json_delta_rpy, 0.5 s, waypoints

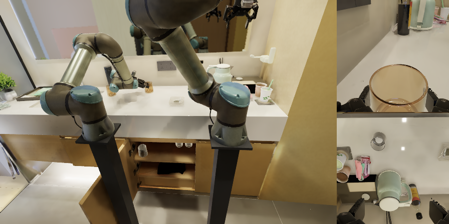R 374 -372 508, 47 2 -88, 1 100 3, 88. L 727 232 63, 24 -87 -43, -97 -26 0, 72. Camera -611 -147 574, 86 14 -50, 13 -99 -6

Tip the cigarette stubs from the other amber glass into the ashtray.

{"left": {"position": {"x": -0.4, "y": 1.9, "z": 1.0}, "grip": 1.00}}
